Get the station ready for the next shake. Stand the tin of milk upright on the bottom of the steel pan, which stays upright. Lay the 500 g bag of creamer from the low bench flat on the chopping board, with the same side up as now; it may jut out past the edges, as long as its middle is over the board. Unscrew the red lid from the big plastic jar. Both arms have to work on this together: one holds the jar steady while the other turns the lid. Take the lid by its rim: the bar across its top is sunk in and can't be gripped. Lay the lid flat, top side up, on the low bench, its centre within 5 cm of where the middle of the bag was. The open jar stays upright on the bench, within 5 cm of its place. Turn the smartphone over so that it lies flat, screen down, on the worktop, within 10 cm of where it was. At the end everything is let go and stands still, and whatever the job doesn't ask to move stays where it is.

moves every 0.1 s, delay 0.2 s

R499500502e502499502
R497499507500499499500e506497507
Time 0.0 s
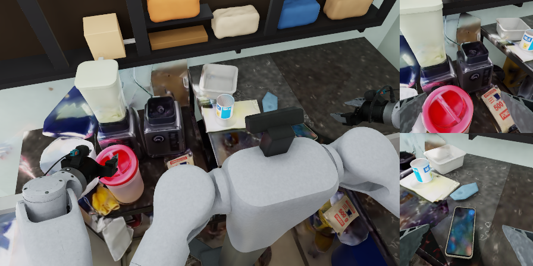C554 R614677403451560563579499562082e639646285 L424674357514555582599500483083e458635239

R493499514501498498500e512493515
R488499521501496498500e517490523
R482500527500495498500e521487532
R475502532500494498500e523485540
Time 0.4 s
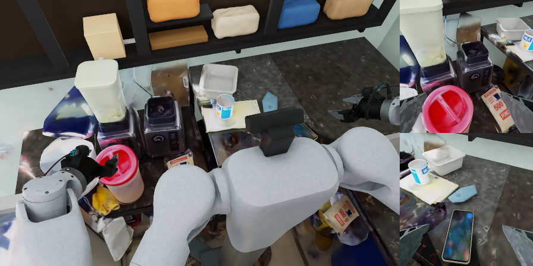C554 R612676407451560563578498563082e642644289 L424674357514555582599500483083e458635239

R468505534500493497500e523484547
R461507536500493497500e520484554
R453510535499492498500e517485561
R445514533498491498500e512487566
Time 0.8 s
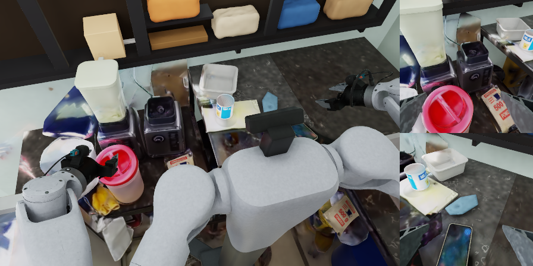C554 R603677421449561561574495567082e650639305 L424674357514555582599500483083e458635239

R440518530498492498500e506489569
R434521524497492498500e499492570
R431524517496491498500e492495570
R430526511496492498500e486498568
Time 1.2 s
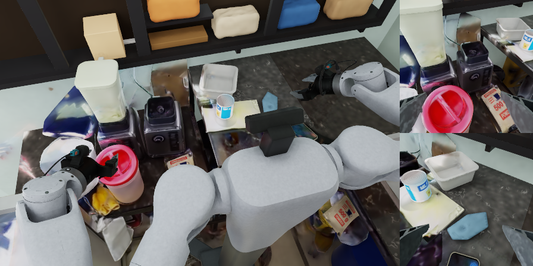C554 R583681435446563556568494573082e654634330 L424674357514555582599500483083e458635239

R430528505496493499500e480502563
R431529498495493499500e476505558
R436527493496493498500e474506552
R442525490496494498500e473507544
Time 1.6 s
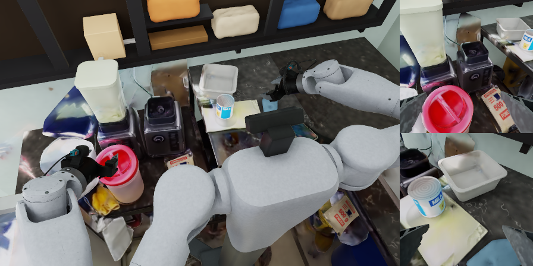C554 R557691440443566548562497579082e649633355 L424674357514555582599500483083e458635239

R450522487496495499500e475508536
R460518488497496499500e478508528
R470514489498497499500e483506520
R482509493e489504512
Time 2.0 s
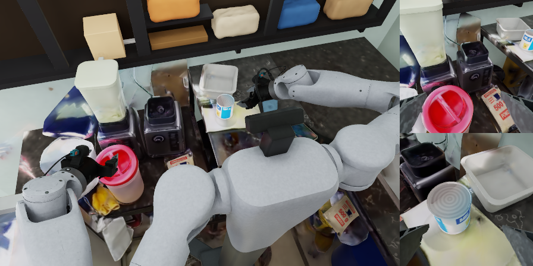C554 R536700437441570541557499582082e640636371 L424674357514555582599500483083e458635239

R492504496e495502505
R498502499
hold
hold
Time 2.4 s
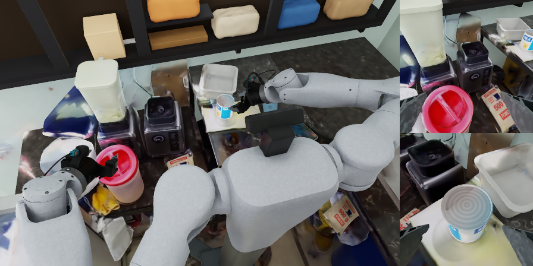C554 R530703435441571539555500584082e636637376 L424674357514555582599500483083e458635239

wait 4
R497504503
R493508506
R491511506
R491511506
R493508504
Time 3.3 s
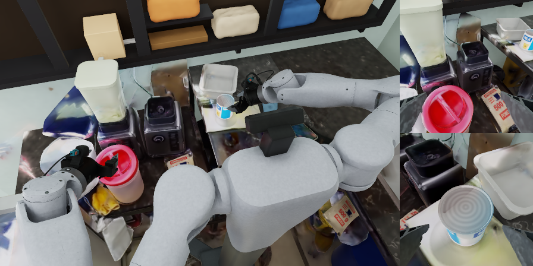C554 R528705436441570539555500583082e634638378 L424674357514555582599500483083e458635239

R493508503
R492510504
R491512505
R491512505
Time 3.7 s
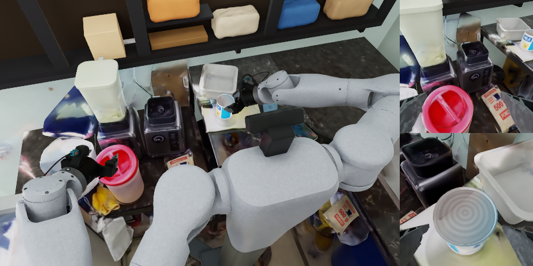C554 R525708438441570539555500583082e631640381 L424674357514555582599500483083e458635239

R491511505
R493508503
R494506502
R497504501500499500478
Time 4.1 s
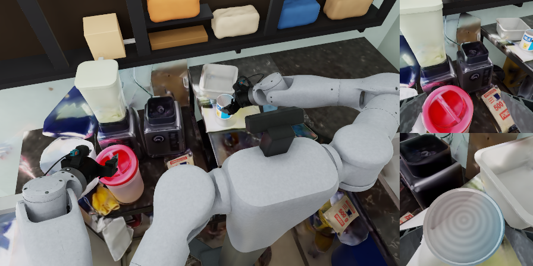C554 R522712440441571539555500583082e627641383 L424674357514555582599500483083e458635239

R499502500500499500478
R500501500500500500487
R501501500500500500487
R501500500500500500487
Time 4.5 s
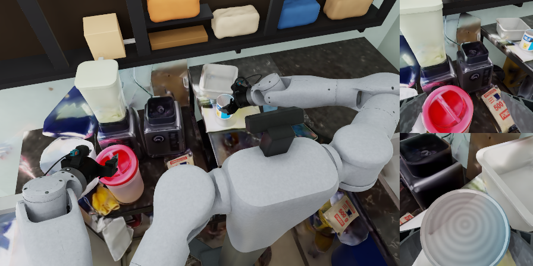C554 R520713441441570539555500584073e626642384 L424674357514555582599500483083e458635239

R501494500
R500489500
R500483500
R498479502
R498481504
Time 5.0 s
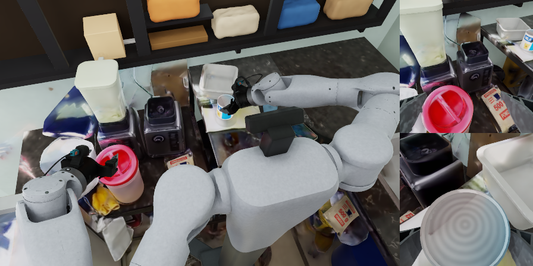C554 R521713440441572538555501584073e626641384 L424674357514555582599500483083e458635239

R498482504
R498480503
R497477504
R498477504
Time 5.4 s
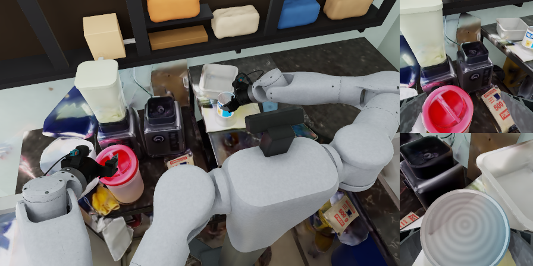C554 R521708440441572537555501584073e627640384 L424674357514555582599500483083e458635239

R498482503
R498482503
R498480502
R498477503
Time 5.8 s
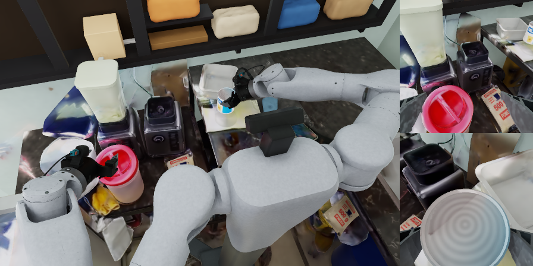C554 R521703440441572538555501584073e628638383 L424674357514555582599500483083e458635239

R498476504
R498482504
R498488503
R499493502
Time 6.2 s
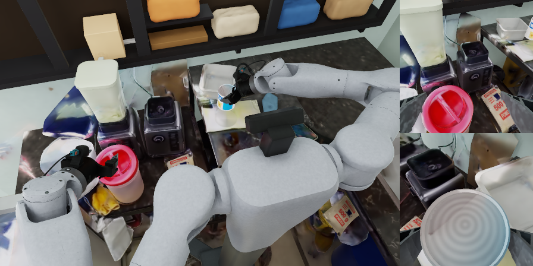C554 R521698440441572538555501584073e628636383 L424674357514555582599500483083e458635239

R499493502
R498493502
R498493502
R499495501
R499497501
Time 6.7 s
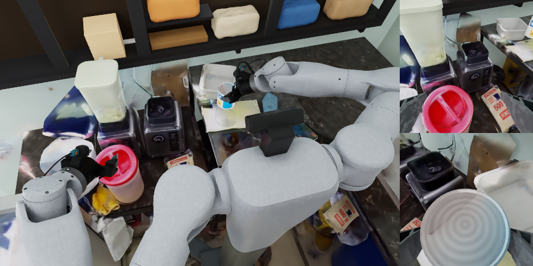C554 R521696441441571538555501584073e629636383 L424674357514555582599500483083e458635239

R499498501
hold
hold
hold
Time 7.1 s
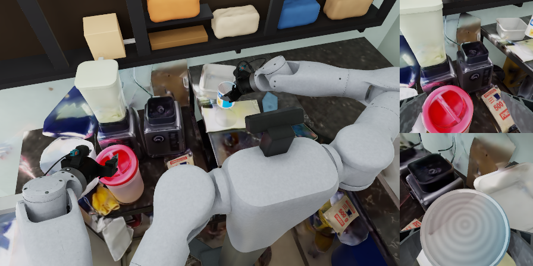C554 R521695441441571539555500584073e628636383 L424674357514555582599500483083e458635239

R499500506500501500490e497500503
R498502523500505500490e489500509
R496503543500510499490e478501516
R494504558500513499490e469501521
R492502563500514500490e463501522
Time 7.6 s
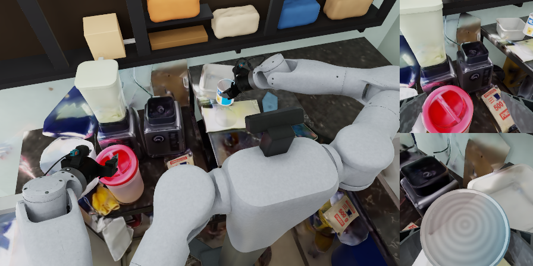C554 R520696447443571541559501581073e625636385 L424674357514555582599500483083e458635239

R491500562500515500490e460501521
R491500553500514500490e461501517
R491498540501511500490e468500513
R494498525501507500490e479500508
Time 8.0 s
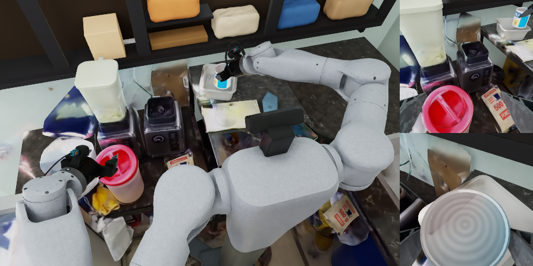C554 R519696472453571552575501566073e613636393 L424674357514555582599500483083e458635239

R497500510e490500503
R499501502
hold
hold
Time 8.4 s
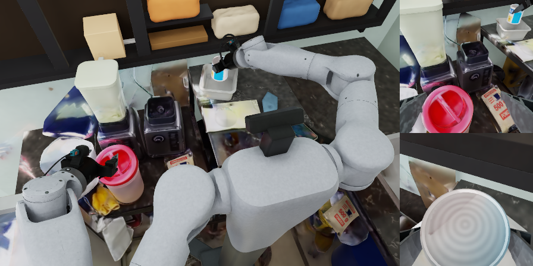C554 R517696480457571556580501560073e605636396 L424674357514555582599500483083e458635239

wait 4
R500506500
R500512500
R500517499
R500519498
R500512498
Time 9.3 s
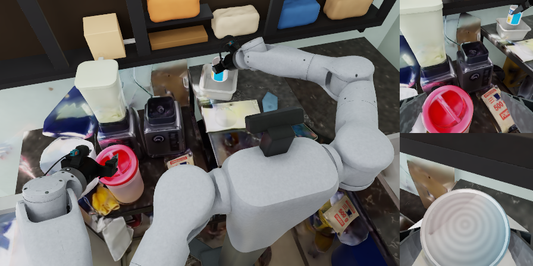C554 R517698481457570557580500560073e604637396 L424674357514555582599500483083e458635239

R501512498
R500514499
R500519499
R500519498
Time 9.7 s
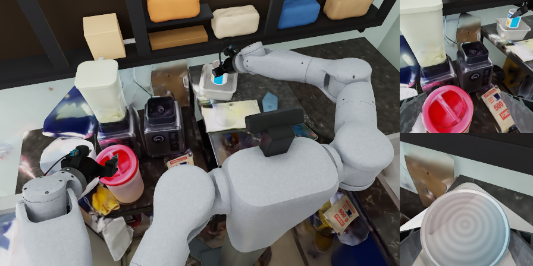C554 R517702481457570557580500560073e604639396 L424674357514555582599500483083e458635239

R500512498
R500512498
R500514499
R500519498
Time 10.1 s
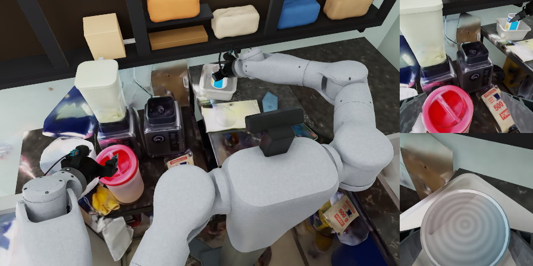C554 R517707481458570557580500560073e603641396 L424674357514555582599500483083e458635239

R500519498
R500514498
R500510498
R500508499
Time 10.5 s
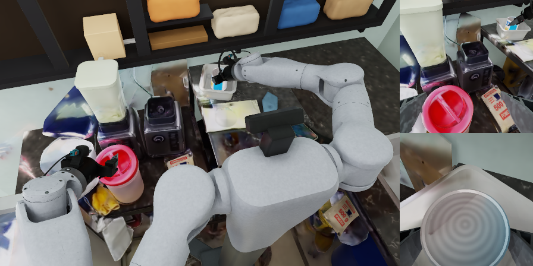C554 R517713481458570557580500560073e602643396 L424674357514555582599500483083e458635239

R500508498
R500506498499499500514
R500504498499499500510
R501503499500500499508
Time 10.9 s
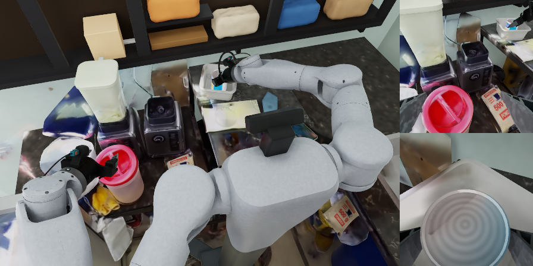C554 R517715481457570557580501560074e601644396 L424674357514555582599500483083e458635239

R501503498
R500503498
R500504497
R501498497
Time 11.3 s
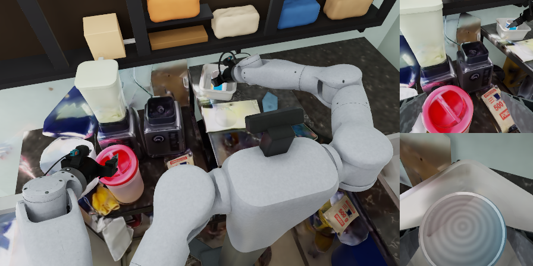C554 R517715481457570557580500560081e601644396 L424674357514555582599500483083e458635239

R502491497
R502485498
R502483499
R502489499
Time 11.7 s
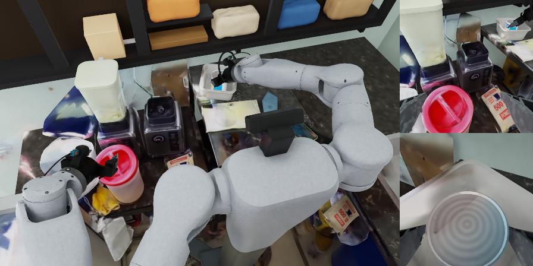C554 R517713480457571556580500560081e602643396 L424674357514555582599500483083e458635239

R503489499
R503488499
R503484499
R503484499
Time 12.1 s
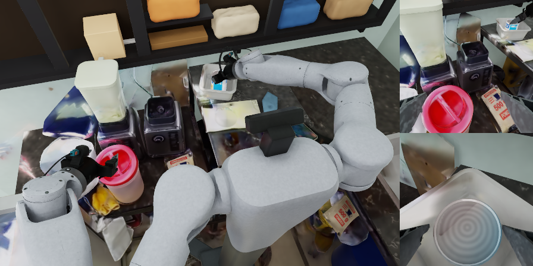C554 R517708479457571556580500560081e604641396 L424674357514555582599500483083e458635239

R502489499
R502495500
hold
hold
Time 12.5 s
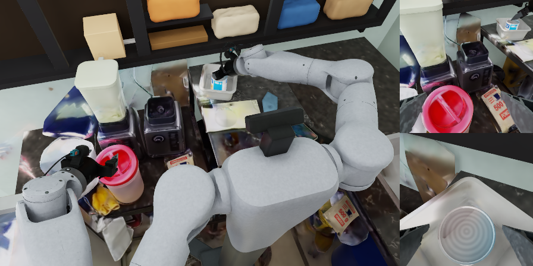C554 R518703479457571557580500560081e606639395 L424674357514555582599500483083e458635239

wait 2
R505500498500500501500e506500498
R515499493499500504500e520500492
R529497485498499508500e538500484
R542495477498499510500e552500474
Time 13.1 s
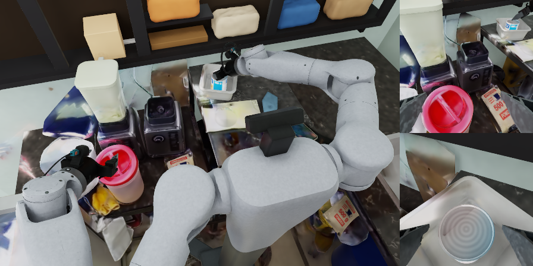C554 R519703478456570556580501560081e609639394 L424674357514555582599500483083e458635239

R548492470499500511500e558499465
R546488465500500512500e557497459
R541486463500499511500e549496457
R533487468500499509500e538496462
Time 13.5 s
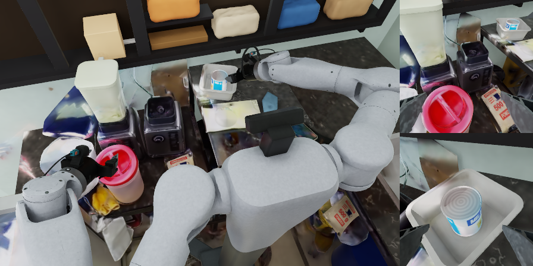C554 R532699467444563554577514563081e626639384 L424674357514555582599500483083e458635239

R521491480500500505500e523497474
R510497492e510499488
R503500498
R501502498
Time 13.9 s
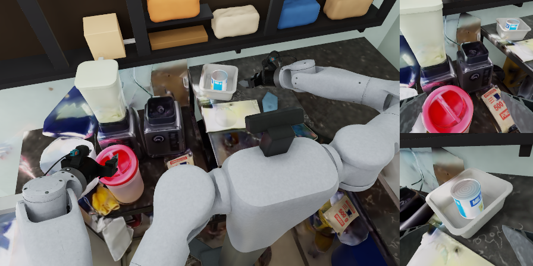C554 R543694457437557554574522564081e639637372 L424674357514555582599500483083e458635239

R500502498
hold
hold
R506505498e503501496
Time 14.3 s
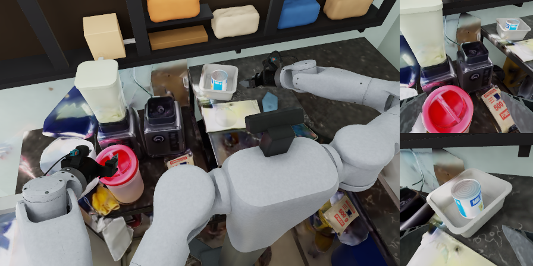C554 R543694456437557554574522564081e640637371 L424674357514555582599500483083e458635239

R522516493500502499500e510502486
R544530484500505497500e519501472
R564541471498507495500e525498458
R577546458497508493500e528491447
R584544448498507491500e525482441
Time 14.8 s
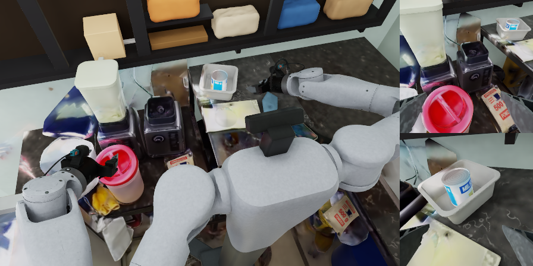C554 R554701452441558556577519561081e644637363 L424674357514555582599500483083e458635239

R583538439497506489500e520473439
R577530435496505488500e512466442
R566520436497503489500e505462449
R554511443497502490500e499462458
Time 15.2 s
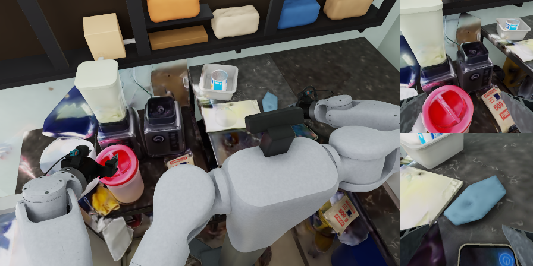C554 R584716432453565559583510555081e653630342 L424674357514555582599500483083e458635239

R540506454497501492500e496468469
R524502471498500495500e496479482
R511502487e498490493
R503501496
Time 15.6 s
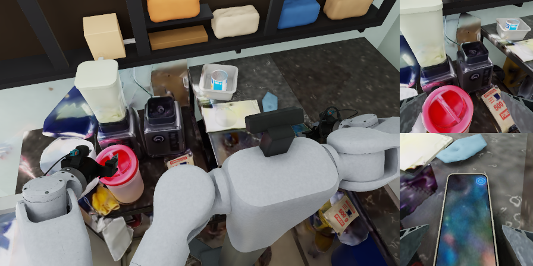C554 R602720412462572558584501554081e653618327 L424674357514555582599500483083e458635239

hold
hold
hold
R499505500
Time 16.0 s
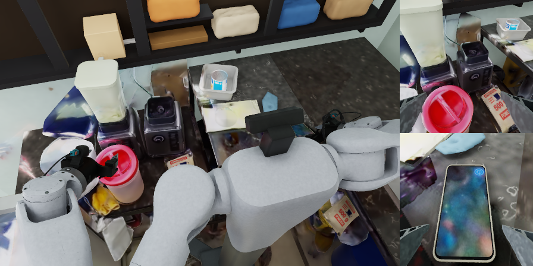C554 R604720410463573557584500554081e653616326 L424674357514555582599500483083e458635239

R499511500
R499515499
R500513499
R500512499
R500512500
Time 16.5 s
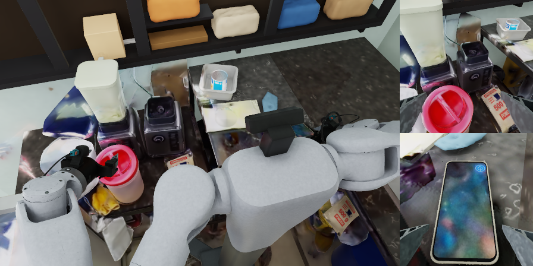C554 R604723410463573558584500554081e653618328 L424674357514555582599500483083e458635239

R500509500
R500507499
R500506499
R500505499500500500460
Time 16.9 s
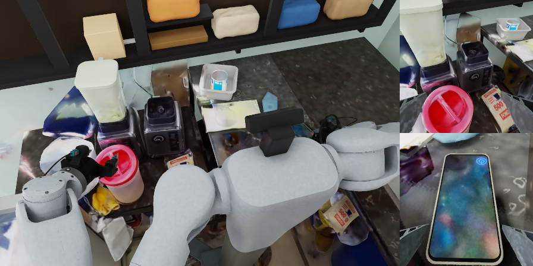C554 R604727410463573557584500554081e653620331 L424674357514555582599500483083e458635239

R500502500500500500460
R501502500499501500460
R501502500499501500460
R501502499500500499460
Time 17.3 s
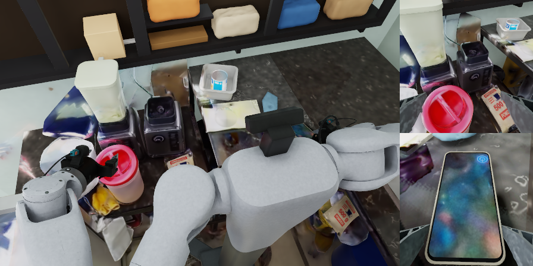C554 R603728410462573558584501554076e654620331 L424674357514555582599500483083e458635239

R501496499
R501489499
R501485500
R500482503
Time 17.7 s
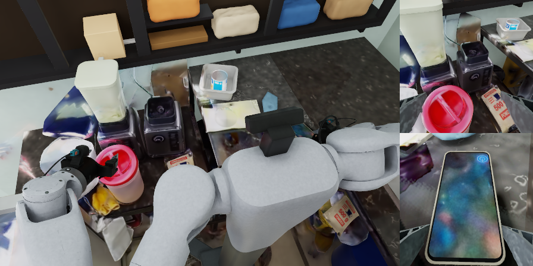C554 R604727409463573557584500554076e653620331 L424674357514555582599500483083e458635239

R499482503
R499487503
R500493503
R500497502
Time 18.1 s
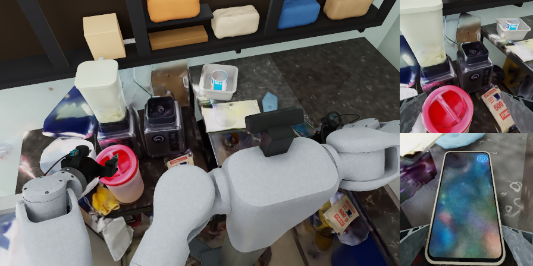C554 R604722409463574557584500554076e653617327 L424674357514555582599500483083e458635239

R499498502
R499498502
R499498502
R499498502
R499499501
R500499501
hold
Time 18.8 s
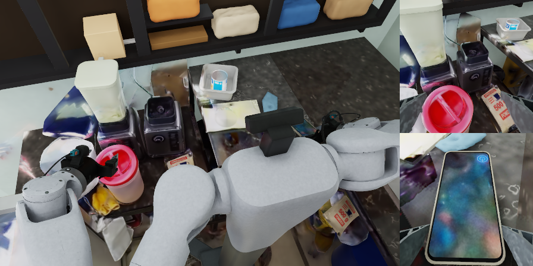C554 R604721410463573557584500554076e653616326 L424674357514555582599500483083e458635239

hold
R499495507503502502490e500501500
R496481523511505505490e501505499
R494465540520510508490e502510498
R493451548525513511490e503513499
R496445545525514513490e502514500
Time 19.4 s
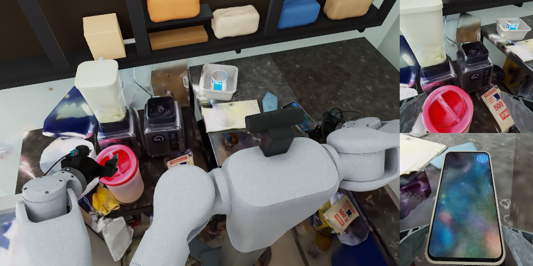C554 R604715416464564568587498549076e653617326 L424674357514555582599500483083e458635239

R500451534521513512490e502512500
R501468520513508508490e501508501
R499488507505503503490e501504501
R499498502
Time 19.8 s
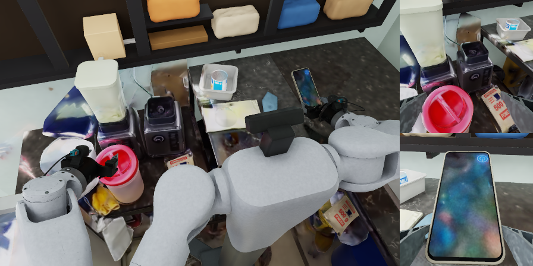C554 R604696433471534590595499531076e654622326 L424674357514555582599500483083e458635239

hold
hold
hold
hold
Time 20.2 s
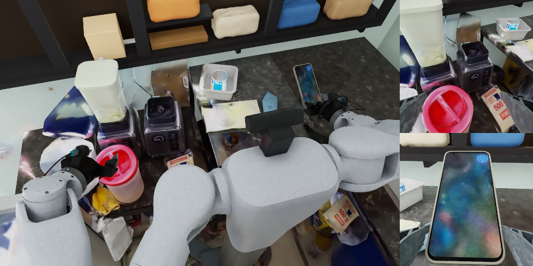C554 R604694434473531591596500529076e654623326 L424674357514555582599500483083e458635239

R499500499506493480490
R500500499512486459490
R501501499514484453490
R502502500514485453490
R502502500514485453490
R501501499514484453490
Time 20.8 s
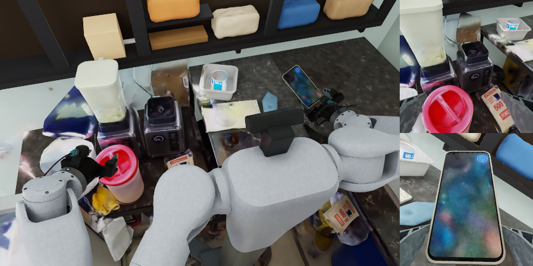C554 R603693434472531591572444541076e654621327 L424674357514555582599500483083e458635239

R501501499514484453490
R502502499514485453490
R502502499514485453490
R501502499514485453490
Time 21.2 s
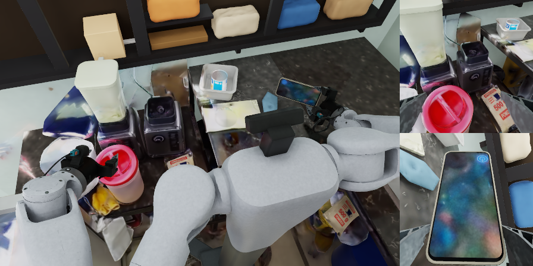C554 R603693434472531591506406534076e653619329 L424674357514555582599500483083e458635239

R501502499514485453490
R500503499514484453490
R501503499514484453490
R502503499514485453490
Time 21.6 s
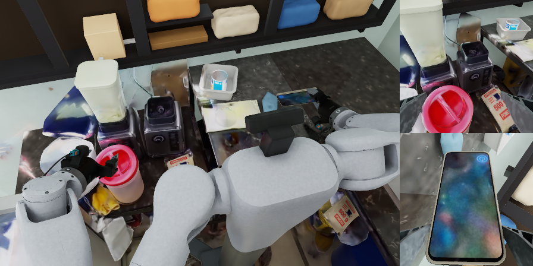C554 R603693434473531591436423507076e653617331 L424674357514555582599500483083e458635239

R502503499514485453490
R501502499514485453490
R502508497508492473490
R503513495502498493490
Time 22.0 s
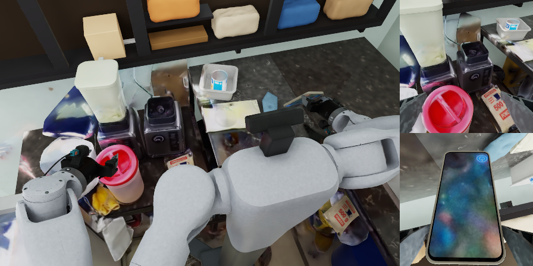C554 R603693434472531591404485476076e652614335 L424674357514555582599500483083e458635239

R503516494
R503516495
R504512492497501499490
R505510488495501499490
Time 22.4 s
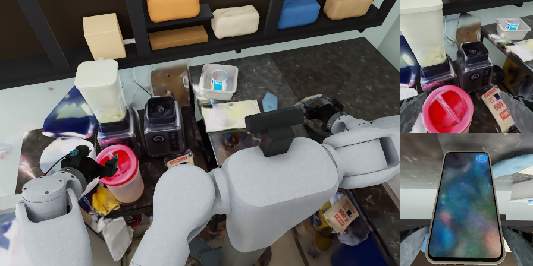C554 R603697432472531591404500471076e652615338 L424674357514555582599500483083e458635239

R506509485494500498490
R506509487494500498490
R506510486494501498490
R506510485493501498490
